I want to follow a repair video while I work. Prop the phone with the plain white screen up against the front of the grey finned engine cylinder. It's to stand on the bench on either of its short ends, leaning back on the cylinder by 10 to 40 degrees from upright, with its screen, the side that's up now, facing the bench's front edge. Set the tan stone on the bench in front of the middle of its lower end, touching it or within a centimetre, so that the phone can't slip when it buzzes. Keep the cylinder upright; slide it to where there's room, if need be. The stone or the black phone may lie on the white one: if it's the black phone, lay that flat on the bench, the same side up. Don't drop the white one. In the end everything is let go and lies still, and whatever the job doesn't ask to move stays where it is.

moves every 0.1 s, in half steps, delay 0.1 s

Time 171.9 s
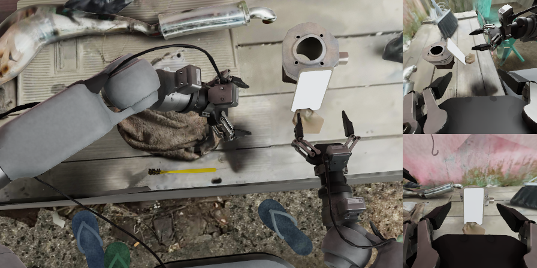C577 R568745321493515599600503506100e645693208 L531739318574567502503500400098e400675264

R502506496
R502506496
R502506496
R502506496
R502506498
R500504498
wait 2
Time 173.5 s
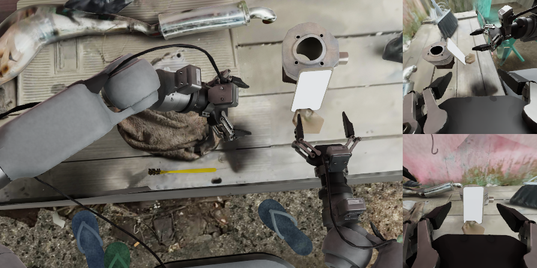C577 R568746321493516598600503506100e645693208 L531739318574567502503500400098e400675264

hold
hold
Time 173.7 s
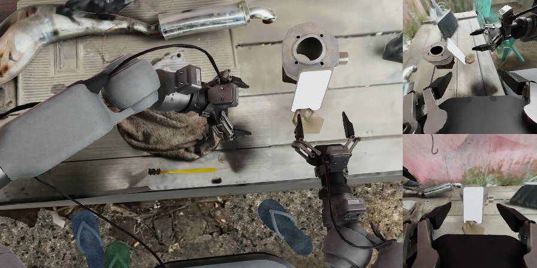C577 R568746321493516598600503506100e645693208 L531739318574567502503500400098e400675264

done
